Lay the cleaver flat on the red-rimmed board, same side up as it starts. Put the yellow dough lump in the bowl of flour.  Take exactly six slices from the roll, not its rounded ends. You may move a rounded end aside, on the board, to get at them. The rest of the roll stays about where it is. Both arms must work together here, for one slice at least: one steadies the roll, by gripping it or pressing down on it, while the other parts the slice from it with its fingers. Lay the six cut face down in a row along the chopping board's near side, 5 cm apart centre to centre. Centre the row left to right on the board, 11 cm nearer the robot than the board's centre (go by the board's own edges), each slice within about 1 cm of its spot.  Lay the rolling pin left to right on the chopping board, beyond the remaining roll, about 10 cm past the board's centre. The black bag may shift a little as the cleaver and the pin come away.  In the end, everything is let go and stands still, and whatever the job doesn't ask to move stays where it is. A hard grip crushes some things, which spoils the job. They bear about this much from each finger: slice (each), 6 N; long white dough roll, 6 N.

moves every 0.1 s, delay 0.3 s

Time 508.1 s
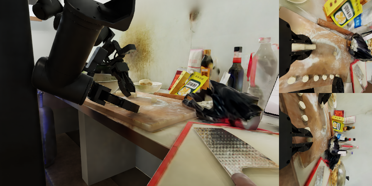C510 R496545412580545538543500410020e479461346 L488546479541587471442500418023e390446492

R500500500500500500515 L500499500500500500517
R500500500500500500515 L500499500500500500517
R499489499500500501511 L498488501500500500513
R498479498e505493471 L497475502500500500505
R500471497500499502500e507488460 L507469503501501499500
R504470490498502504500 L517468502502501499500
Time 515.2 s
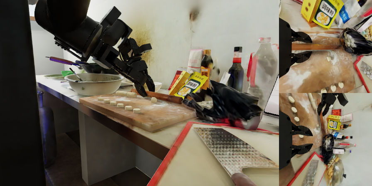C510 R501521408574557535543500410034e484448316 L510545478540589477425517437037e410447497

L490468504
L493460503
L494456502
L496459501
L497463502
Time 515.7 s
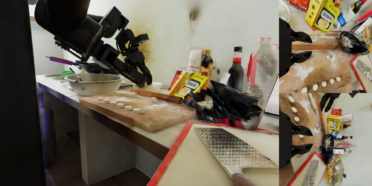C510 R501521408574557535543500410034e484448316 L506531481539589478425517436037e404442502

L499479502
L501493502
hold
hold
hold
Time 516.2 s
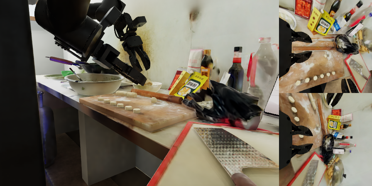C510 R501521408574557535543500410034e484448316 L504517481540589478425518437037e400437506

hold
hold
hold
hold
hold
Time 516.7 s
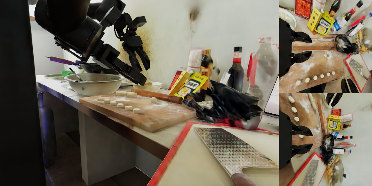C510 R501521408574557535543500410034e484448316 L504517481540589477425518437037e400437506

hold
hold
hold
hold
hold
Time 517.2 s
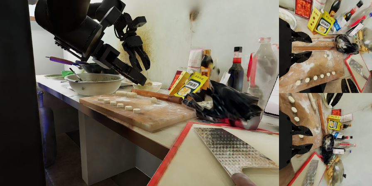C510 R501521408574557535543500410034e484448316 L504517481540589477425518437037e400437506

done
